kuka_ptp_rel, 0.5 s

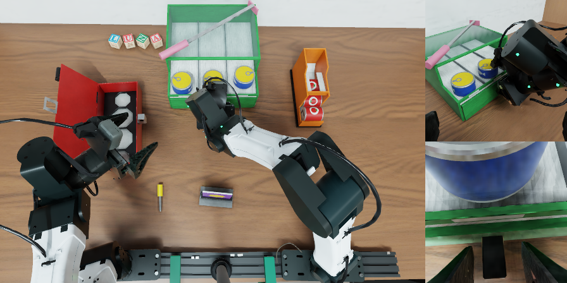R joints 41 121 72 -4 25 30, 428 17 46, 69 2 -72, 3 -100 0, 37. L joints 15 51 25 2 59 21, 279 184 233, 70 -69 -21, -70 -71 1, 94. Camera 72 39 785, 32 -2 -95, 0 -100 3

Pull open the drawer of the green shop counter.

R: PTP_REL {A1 0.03, A2 -0.12, A3 -0.10, A4 0.00, A5 0.02, A6 0.00}
R: GRIP(35.8)
L: PTP_REL {A1 0.17, A2 0.05, A3 0.04, A4 -0.03, A5 0.27, A6 0.18}
